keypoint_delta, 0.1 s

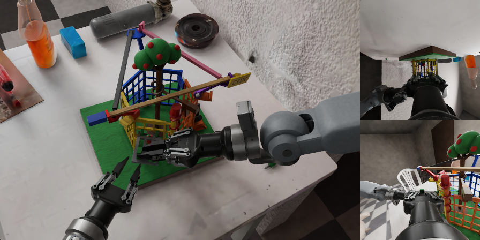R -27 680 395, -96 29 2, 9 26 96, 18. L -50 750 406, 37 17 91, -92 -4 38, 31. Camera 845, 6 81 58, 100 -8 0

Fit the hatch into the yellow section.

R500500500502505517498495483 L517502502486502500480501510
